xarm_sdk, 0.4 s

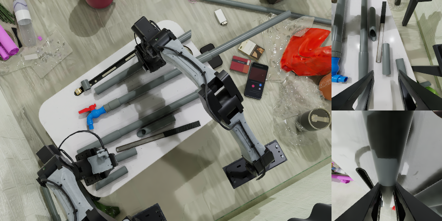R 490 -54 16, 12 31 -94, -99 -8 -15, 26. L 238 204 77, -5 -61 -79, -100 8 1, 52. Camera 151 42 1285, 12 -7 -99, -46 -89 0
right.set_servo_cartesian([489.8, -53.9, 16.4, -171.0, 17.5, -82.4])
right.set_gripper_position(224)
left.set_servo_cartesian([238.2, 204.2, 76.8, 179.6, -37.6, -94.5])
left.set_gripper_position(452)

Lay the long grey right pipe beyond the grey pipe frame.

right.set_servo_cartesian([490.0, -53.8, 19.2, -171.4, 17.7, -82.6])
right.set_gripper_position(205)
left.set_servo_cartesian([234.7, 192.8, 54.7, 179.3, -38.1, -93.9])
left.set_gripper_position(395)
